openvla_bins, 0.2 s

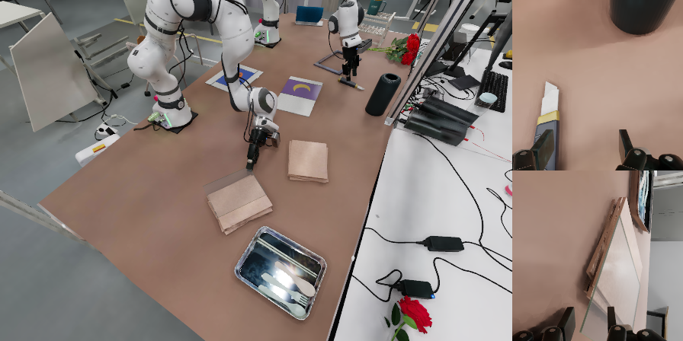R -28 -12 924, -27 94 -20, -10 -24 -97, 35. L 548 -537 1237, 31 76 57, -68 60 -42, 65. Camera 767, -1 -59 -80

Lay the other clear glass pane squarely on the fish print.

127 129 127 128 128 128 103 128 128 128 128 128 128 189
